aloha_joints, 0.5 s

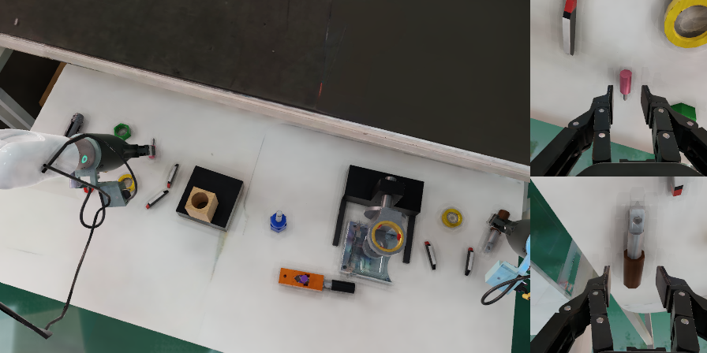R joints 78 -46 -57 57 -128 -62 -58, 545 -454 42, 39 -15 -91, 36 93 0, 45. L joints -99 44 110 -57 80 33 71, 566 354 38, 44 -10 -89, -18 96 -20, 29. Camera 232 5 931, 34 7 -94, 20 -98 0
[-1.719, 0.770, 1.914, -0.994, 1.389, 0.570, 1.242, 0.30, 1.363, -0.811, -0.994, 1.002, -2.229, -1.087, -1.019, 0.47]

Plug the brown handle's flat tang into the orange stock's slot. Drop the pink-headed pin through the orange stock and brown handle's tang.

[-1.667, 0.813, 1.877, -0.903, 1.340, 0.564, 1.314, 0.29, 1.356, -0.860, -0.994, 0.880, -2.218, -1.019, -1.082, 0.47]
